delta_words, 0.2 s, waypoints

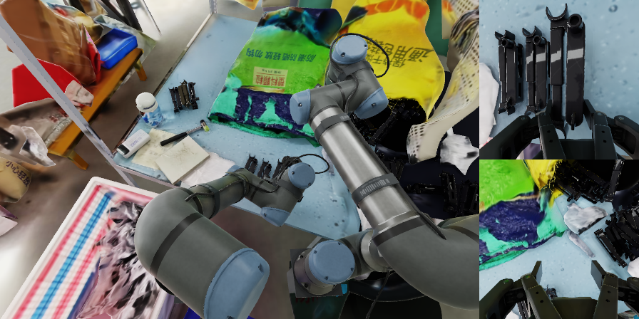R 302 702 611, 15 97 22, 78 3 -63, 71. L 120 952 428, -15 94 29, 89 26 -38, 45. Camera 1013, -2 86 51, 100 2 0

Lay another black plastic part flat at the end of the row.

R right 0 tipaway 0 close 1 L down 1 tipaway 0 close 40
